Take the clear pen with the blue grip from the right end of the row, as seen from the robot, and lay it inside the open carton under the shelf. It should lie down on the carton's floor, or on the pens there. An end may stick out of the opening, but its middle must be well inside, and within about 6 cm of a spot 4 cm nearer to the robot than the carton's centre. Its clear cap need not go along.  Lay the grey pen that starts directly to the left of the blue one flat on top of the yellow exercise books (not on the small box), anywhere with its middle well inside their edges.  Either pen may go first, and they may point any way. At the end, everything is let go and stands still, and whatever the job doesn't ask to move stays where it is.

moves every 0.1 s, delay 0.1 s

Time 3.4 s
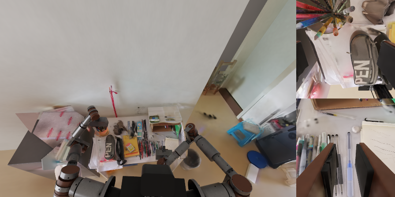C548 R543788357503561579600499496019e591713351 L403757386502600501600498499072e364735343

hold
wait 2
R501511511e511507501
R506531531e529522502
R511535534e533525501
R510518516e517513500
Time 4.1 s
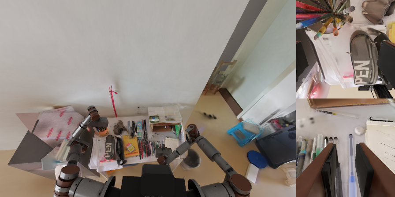C548 R544795365503561579600500497019e596718351 L403757386502600501600498499072e364735343

R504504503
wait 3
R500501499
R500502499
R500502499
hold
R499502500
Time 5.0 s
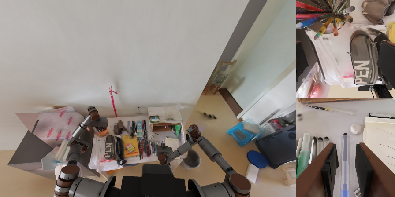C548 R546798367503561579600499496019e600721351 L403757386502600501600498499072e364735343

R500502500
R500503499
R500503500
R500502500
R500502500e504507498
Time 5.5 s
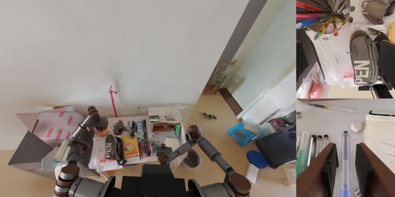C548 R545800367504561579600499496019e600722350 L403757386502600501600498499072e364735343

R500503500e504508498
R501503499
R500502499
R500503500
R500503500
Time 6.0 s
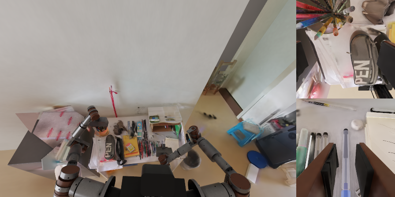C548 R545801367503561579600500496019e601724350 L403757386502600501600498499072e364735343

R500502500
R500502500
R500500500
hold
hold
R501499499
R501498499
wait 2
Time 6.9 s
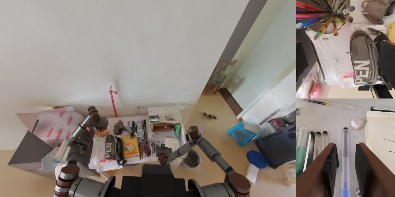C548 R545801367503561579600500496018e601724349 L403757386502600501600498499072e364735343

R500500500500500500482
R500500500500500500482
R500500500500500500493
R500500500500500500493
R500500500500500500493
R500483500
R500466500
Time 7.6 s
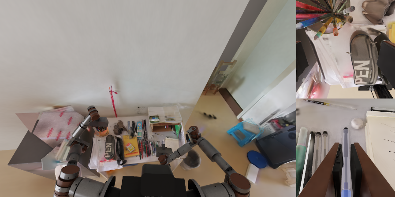C548 R546800366503561579600499496008e601724350 L403757386502600501600498499072e364735343

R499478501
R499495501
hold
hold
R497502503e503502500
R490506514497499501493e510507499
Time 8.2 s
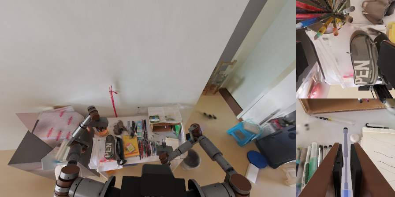C548 R545792367503561579600500496008e603720351 L403757386502600501600498499072e364735343

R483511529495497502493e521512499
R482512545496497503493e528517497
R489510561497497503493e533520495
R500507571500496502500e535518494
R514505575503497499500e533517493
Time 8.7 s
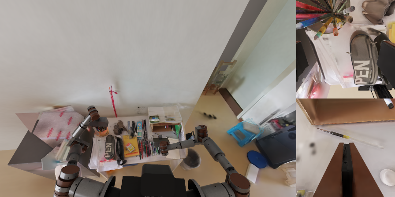C548 R537797390494566575600504504000e613727350 L403757386502600501600498499072e364735343

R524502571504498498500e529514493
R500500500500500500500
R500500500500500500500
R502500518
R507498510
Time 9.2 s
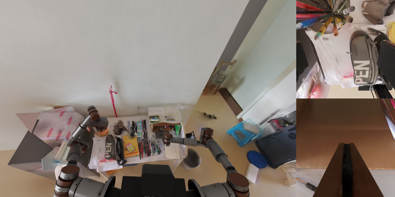C548 R542798409493563577600502508000e622733347 L403757386502600501600498499072e364735343

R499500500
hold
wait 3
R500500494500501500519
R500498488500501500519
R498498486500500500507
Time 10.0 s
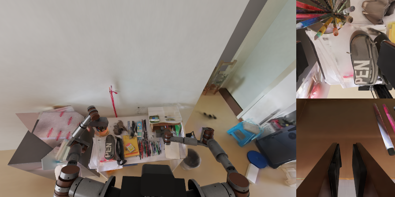C548 R543798409494563578600502507016e623732347 L403757386502600501600498499072e364735343

R498498486500501500500
R499498486
R498498487501501500500
R499499487
R498500491
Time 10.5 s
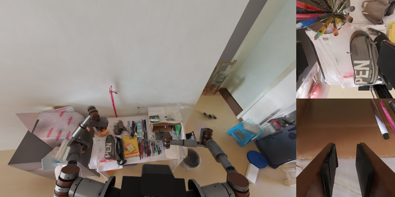C548 R542796402495562578600501505020e621733346 L403757386502600501600498499072e364735343

R499499492500501500500
R499498488
R498499486500501499500
R499499487
R498499487
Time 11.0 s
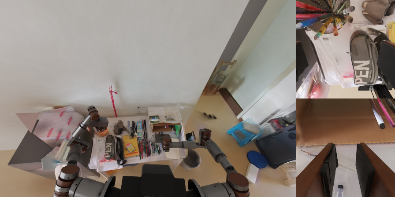C548 R542796396497562578600500503020e620735346 L403757386502600501600498499072e364735343

R499499489500501500500
R498500490
R498500490
R499499491500501500500
R499500493
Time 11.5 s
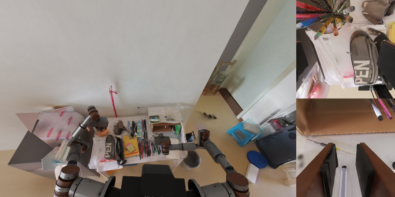C548 R541795390499562578600500502020e618736345 L403757386502600501600498499072e364735343

R499501493
R500501493
R499501494
R499500496500501500500
R500500496
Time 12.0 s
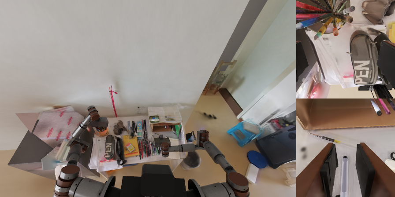C548 R541796387499562578600500501020e617737344 L403757386502600501600498499072e364735343

R499501496
R499501496
R500500496
R500500497
R499501498
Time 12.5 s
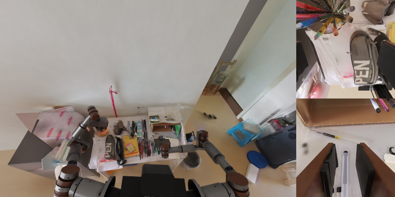C548 R540796385500562578600500501020e616738343 L403757386502600501600498499072e364735343

R499501497501501500500
R500500497
R499500497
R500500498
R500501498
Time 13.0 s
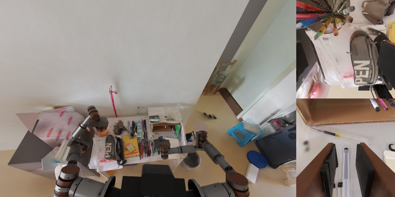C548 R540796383500561579600500500020e615739343 L403757386502600501600498499072e364735343

R500501498
R500500498
R499500498
R499500498
R500500498
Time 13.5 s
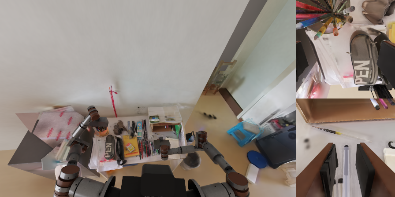C548 R540796382500561579600500500020e614739343 L403757386502600501600498499072e364735343

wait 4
R500501500
R500502500
R500503500
R500503500
R500502500
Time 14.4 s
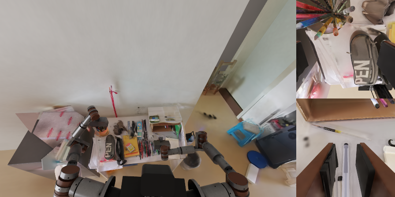C548 R540797382501561579600500500020e614740342 L403757386502600501600498499072e364735343

R500502500
R500503500
R500503500
R500502500
R500502500
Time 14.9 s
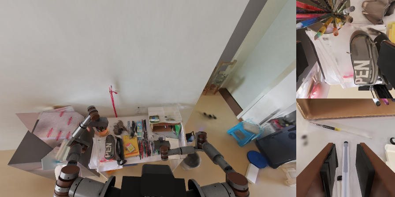C548 R540798382501561579600500500020e614740342 L403757386502600501600498499072e364735343

R500503500
R500503500
R500502500
R500502500
R500503500
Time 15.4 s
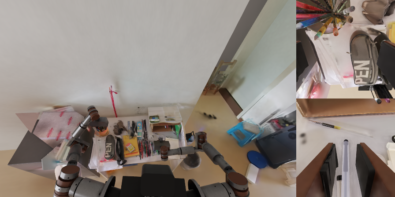C548 R540799382501561579600500500020e614741342 L403757386502600501600498499072e364735343

R500503500
R500502500
R500502500
hold
R500502500
